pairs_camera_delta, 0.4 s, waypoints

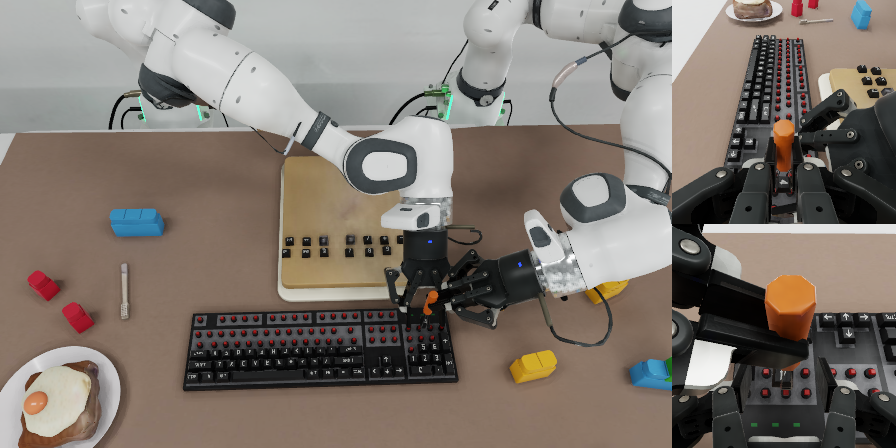R 154 168 881, 2 99 12, -100 2 -4, 56. L 162 125 822, -86 33 39, -5 -81 58, 14. Camera 876, 2 -59 -81

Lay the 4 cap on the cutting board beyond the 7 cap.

R: position x=-2 y=-1 z=+0 rotation rx=-0.1 ry=+0.1 rz=+0.3 grip=-40 | L: position x=+0 y=+1 z=+1 rotation rx=+0.1 ry=+0.0 rz=+0.0 grip=-14
